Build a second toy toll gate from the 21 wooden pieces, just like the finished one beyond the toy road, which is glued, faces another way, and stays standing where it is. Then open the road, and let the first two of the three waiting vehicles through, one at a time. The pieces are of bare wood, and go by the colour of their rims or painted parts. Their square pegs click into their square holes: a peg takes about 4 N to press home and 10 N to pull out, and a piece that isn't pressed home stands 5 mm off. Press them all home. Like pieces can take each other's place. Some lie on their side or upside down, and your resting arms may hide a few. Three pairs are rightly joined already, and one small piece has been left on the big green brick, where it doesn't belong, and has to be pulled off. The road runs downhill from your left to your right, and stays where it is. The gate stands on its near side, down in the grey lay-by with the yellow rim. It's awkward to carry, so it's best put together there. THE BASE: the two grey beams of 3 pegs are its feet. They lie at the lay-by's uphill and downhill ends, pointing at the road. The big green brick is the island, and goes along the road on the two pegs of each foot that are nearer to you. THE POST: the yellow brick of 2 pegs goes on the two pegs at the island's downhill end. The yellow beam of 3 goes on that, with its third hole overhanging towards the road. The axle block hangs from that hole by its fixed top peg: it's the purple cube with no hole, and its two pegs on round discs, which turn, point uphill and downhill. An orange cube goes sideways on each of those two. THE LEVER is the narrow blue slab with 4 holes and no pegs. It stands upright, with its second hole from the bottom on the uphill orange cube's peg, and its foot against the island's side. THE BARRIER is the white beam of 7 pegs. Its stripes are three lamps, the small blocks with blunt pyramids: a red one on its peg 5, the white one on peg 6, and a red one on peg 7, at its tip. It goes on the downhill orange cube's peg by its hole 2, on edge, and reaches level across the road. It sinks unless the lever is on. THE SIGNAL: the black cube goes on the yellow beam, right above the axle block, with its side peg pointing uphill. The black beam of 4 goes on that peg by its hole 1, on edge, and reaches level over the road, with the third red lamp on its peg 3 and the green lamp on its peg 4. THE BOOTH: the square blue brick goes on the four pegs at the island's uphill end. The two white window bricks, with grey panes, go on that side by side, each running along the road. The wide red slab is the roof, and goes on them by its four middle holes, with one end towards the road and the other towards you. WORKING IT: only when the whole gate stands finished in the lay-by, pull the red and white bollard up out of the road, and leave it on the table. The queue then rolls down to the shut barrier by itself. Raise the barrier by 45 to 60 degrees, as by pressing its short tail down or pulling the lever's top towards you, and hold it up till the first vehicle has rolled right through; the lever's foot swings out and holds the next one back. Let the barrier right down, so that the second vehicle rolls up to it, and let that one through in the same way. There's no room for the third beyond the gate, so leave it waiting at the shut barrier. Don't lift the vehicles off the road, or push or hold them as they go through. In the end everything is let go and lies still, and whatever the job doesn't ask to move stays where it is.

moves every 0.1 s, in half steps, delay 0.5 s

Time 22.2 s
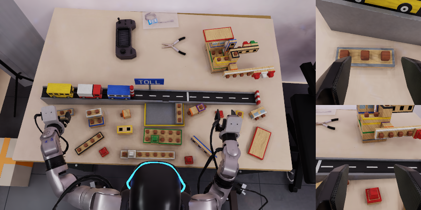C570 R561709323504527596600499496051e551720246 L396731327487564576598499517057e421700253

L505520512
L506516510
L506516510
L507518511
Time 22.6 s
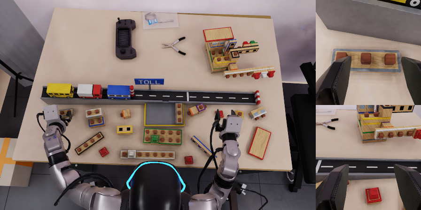C570 R561709323504527596600499496051e551720246 L396736329487564576598500518057e423701256

L508514509
L509510505
L510504503
L510502503498504499460
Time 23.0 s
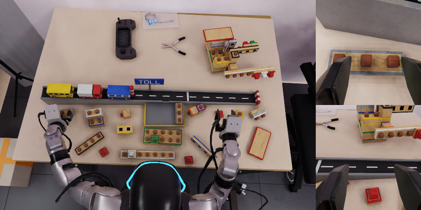C570 R561709323504527596600499496051e551720246 L395738330486564576598500518057e424702258

L510504503498504499460
L510504503498502499460
L505504503498502499460
L506504501498502499460
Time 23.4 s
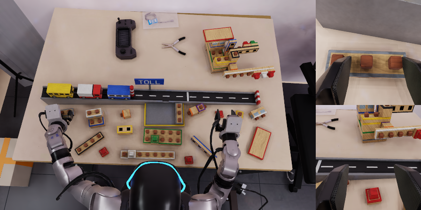C570 R561709323504527596600499496051e551720246 L395740331486564576598500518057e424702259

L504504500
L503504499
L503504499
L503504499
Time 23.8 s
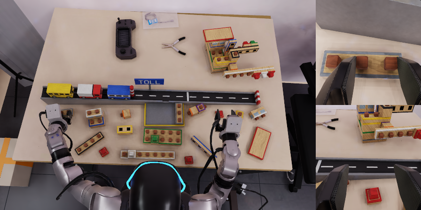C570 R561709323504527596600499496051e551720246 L396740331487564576599500517045e424701260

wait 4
L509468492500506500490
L519432483502510501490
L544402472503522499490
L559380474509530501490
L570398474509536501490
L576422477508538498490
